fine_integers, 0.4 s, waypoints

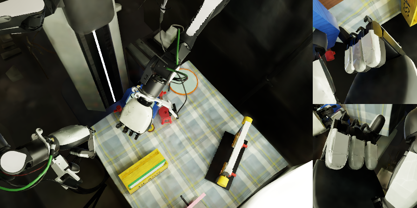R 340 -297 113, -7 -17 -98, 26 -95 14, 35, tips 45 102 68, 46 41 74, 24 75 6, 38 73 -9, 50 73 -26. L 299 -78 50, -60 -12 -79, 40 -90 -17, 17, tips 39 -93 70, 39 -49 73, 23 -73 11, 38 -72 -3, 48 -73 -18. Camera 631 -245 924, -34 26 -90, 61 79 0
33983,-29710,11287,29550,3854,-1425,3450,4463,10195,6774,4590,4138,7369,2392,7546,561,3821,7290,-871,4965,7269,-2596,29923,-7830,4955,-28668,-6942,10048,1688,3875,-9302,7037,3895,-4874,7285,2305,-7279,1141,3811,-7249,-348,4765,-7314,-1826

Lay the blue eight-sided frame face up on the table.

33985,-29709,11290,29552,3853,-1423,3974,4465,10142,6765,4590,4193,7355,2393,7546,561,3821,7290,-871,4966,7270,-2595,29316,-8169,4668,-28695,-6829,10260,0,3874,-9323,7042,3895,-4867,7288,2303,-7279,1138,3811,-7249,-348,4764,-7314,-1826
